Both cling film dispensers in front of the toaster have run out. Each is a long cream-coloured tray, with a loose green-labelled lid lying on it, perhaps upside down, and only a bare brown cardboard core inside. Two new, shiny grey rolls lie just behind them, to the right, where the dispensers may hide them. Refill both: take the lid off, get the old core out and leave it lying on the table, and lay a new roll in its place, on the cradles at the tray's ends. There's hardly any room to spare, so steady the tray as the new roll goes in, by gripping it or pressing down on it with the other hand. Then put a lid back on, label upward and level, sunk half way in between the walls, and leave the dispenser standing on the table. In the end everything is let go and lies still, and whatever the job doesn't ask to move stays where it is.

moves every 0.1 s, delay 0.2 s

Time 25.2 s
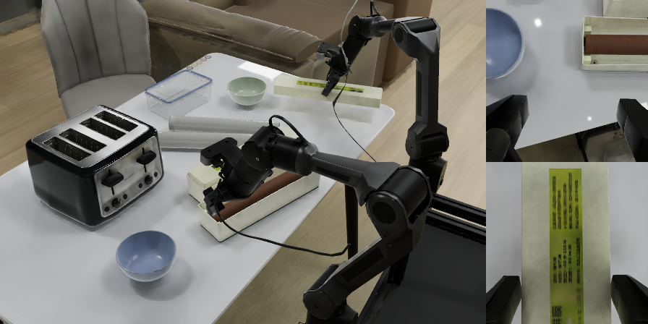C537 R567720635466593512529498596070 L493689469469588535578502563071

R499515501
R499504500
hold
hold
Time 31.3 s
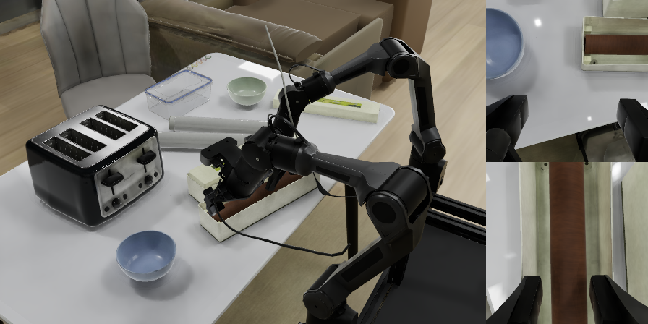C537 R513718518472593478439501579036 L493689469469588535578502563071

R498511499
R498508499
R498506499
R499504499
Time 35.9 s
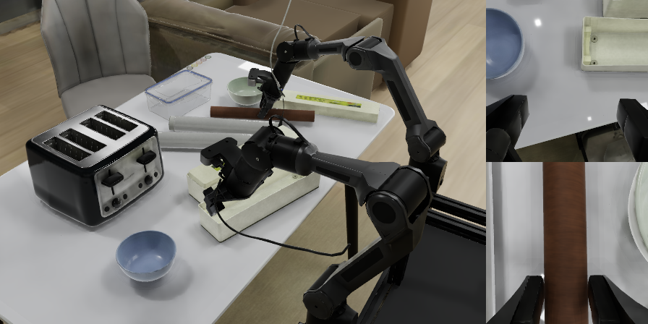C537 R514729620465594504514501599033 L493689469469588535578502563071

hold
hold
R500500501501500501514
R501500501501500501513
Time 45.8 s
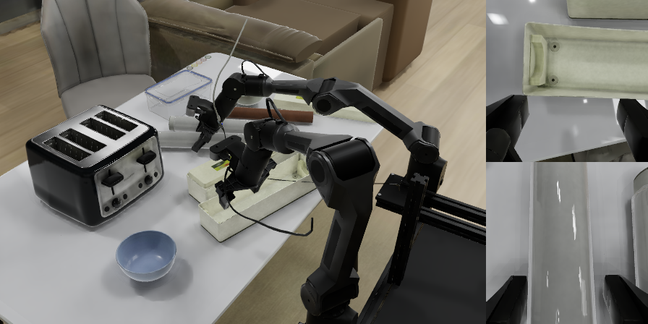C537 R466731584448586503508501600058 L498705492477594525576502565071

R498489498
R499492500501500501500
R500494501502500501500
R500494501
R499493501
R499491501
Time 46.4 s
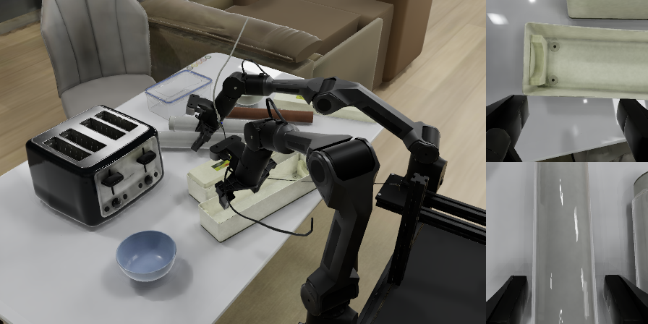C537 R466731584449586503508501600058 L498705492477594525576502565071

R498490500
R498490500
R498490500
R498490501
R498490501
R498490501
R498490501
R498490501
R498490500
R499492500
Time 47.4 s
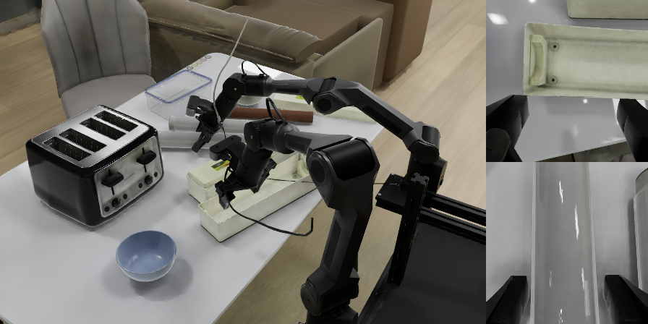C537 R466731584449586503508501600058 L498705492477594525576502565071

R499494500
R499497500
hold
R501503500500500498500
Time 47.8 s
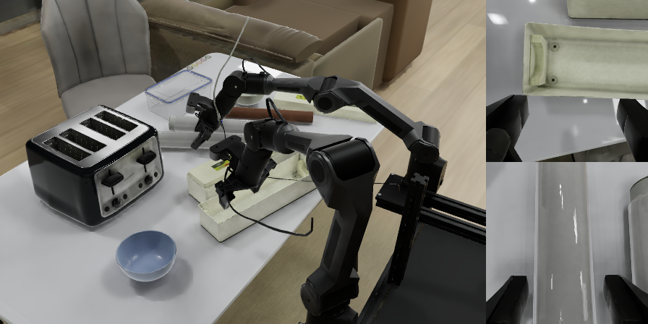C537 R465729584447585504508500600058 L498705492477594525576502565071

R502505499499499497500
R502506498
R504510498499499497500
R504512499499500497500
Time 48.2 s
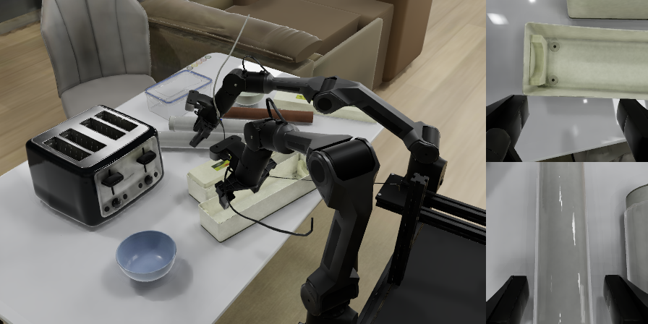C537 R465727584447584504507500600058 L498705492477594525576502565071

R504511499
R502507500
R501507500500500500500
R500506501
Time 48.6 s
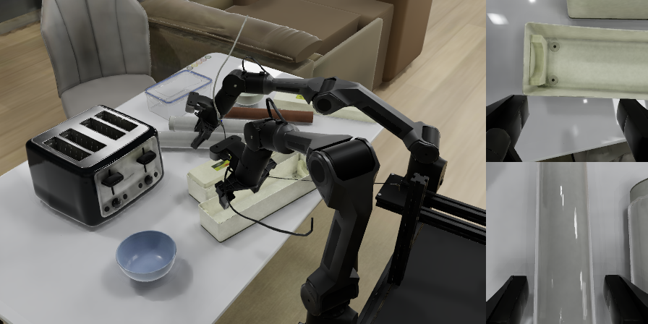C537 R466729584448585504507500600058 L498705492477594525576502565071

R500505501
hold
R501502500
R501502500
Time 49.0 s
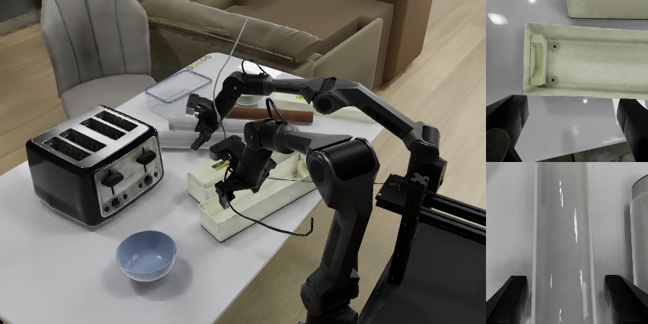C537 R465730584448585504507500600058 L498705492477594525576502565071

hold
hold
R500500500500500500468
R500500500500500500468
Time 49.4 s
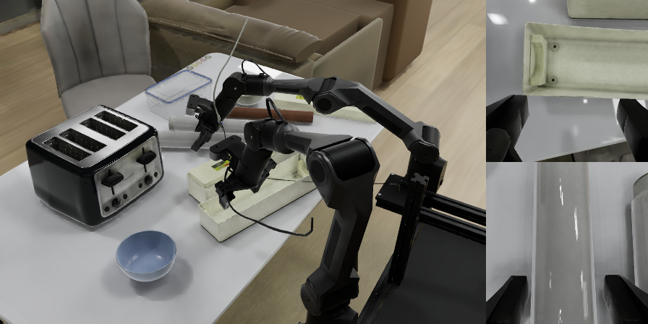C537 R466730584448585504507500600058 L498705492477594525576502565071

R500500500500500500481
R500500500500500500484
R500500500500500500484
R500500500500500500484
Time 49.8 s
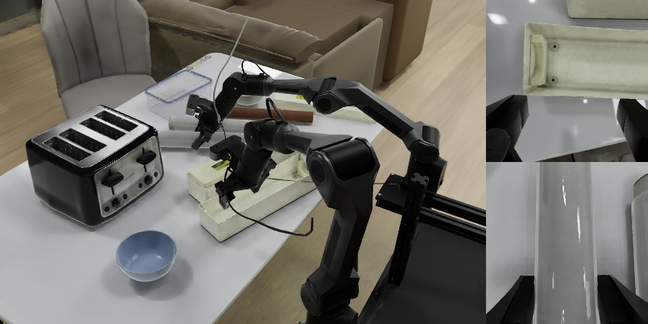C537 R466730584448585504507500600043 L498705492477594525576502565071

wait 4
R502486500 L500501500
R503473501 L501503500501500500500
R511455503500497503490 L501503500
R517439507500495506490
R529434509501493508490
R537433512500494509490
R550445506500494506490
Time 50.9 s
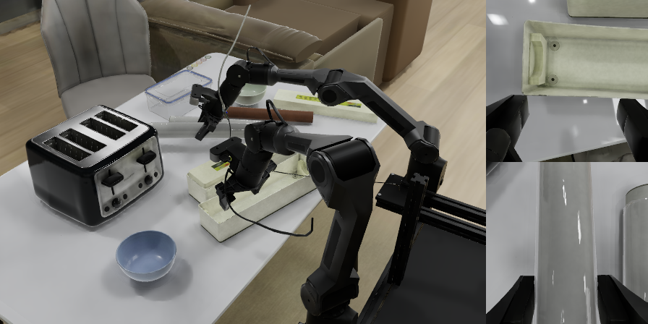C537 R471716583447585500501500600043 L498706492476594525576502565071

R559455499500494503490
R547473470500489500490
R531487446500483499490
R517499429499479498490
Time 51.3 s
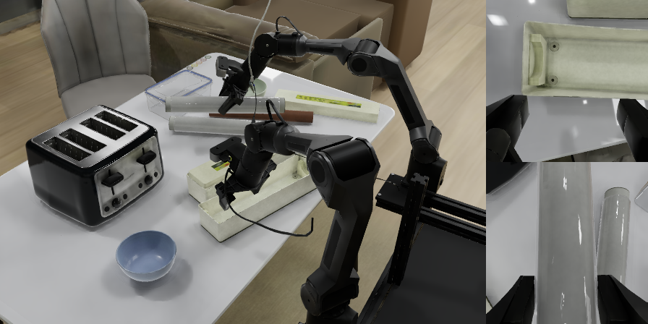C537 R490698584444583497493498600043 L498706492476594525576502565071

R511507417498477497490
R513511416498476496490
R517511418498476495490
R523512422499477495490
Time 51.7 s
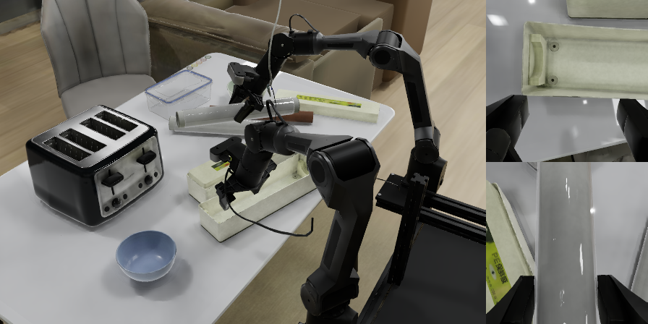C537 R495697563447584487471497596043 L498706492476594525576502565071

R529514424499478495490
R531519431498482495490
R529522438498487495490
R524525449498493496490
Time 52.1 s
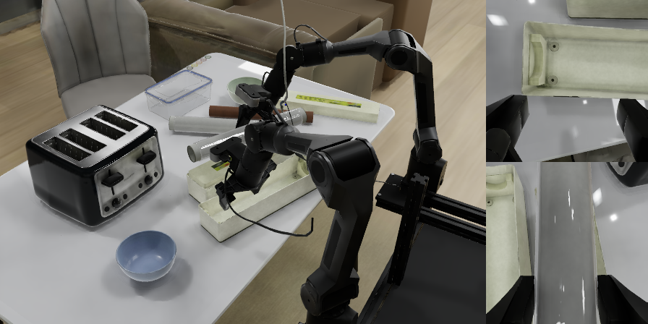C537 R503698538455586475447496584043 L498706492476594525576502565071

R521526456498498496490
R513522473498501496490
R505517487498502496490
R500513495498501496490
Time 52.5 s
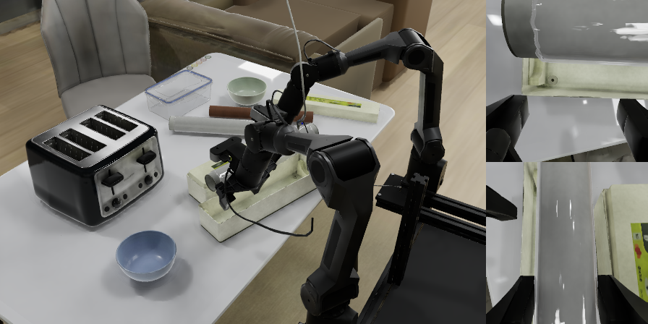C537 R512702521458586471438497578043 L498706492476594525576502565071

R499512499499501496490
R500512499499501496490
R499512499499501496490
R499512499499501496490
R499512499499501496490
R500512499499501496490
R499512499499501496490
R499511499499501496490
R499511499499501496490
R500511499499501496490
R500519499499501494490 L501510501
R500527499500501492490 L501520502501500499500
